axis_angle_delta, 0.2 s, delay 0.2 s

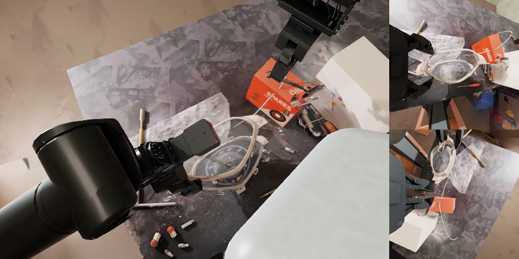R 350 -229 239, -2 0 -100, 40 -92 -1, 12. L 284 23 128, 1 -41 -91, -100 4 -2, 70. Camera 167 76 772, 28 -15 -95, -47 -88 0

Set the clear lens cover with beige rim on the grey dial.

right position: 0.0 0.0 0.0; gripper: 0.0
left position: -2.1 -1.1 -0.1; rotation: 0.87 -0.27 -0.41 10.2; gripper: 5.8
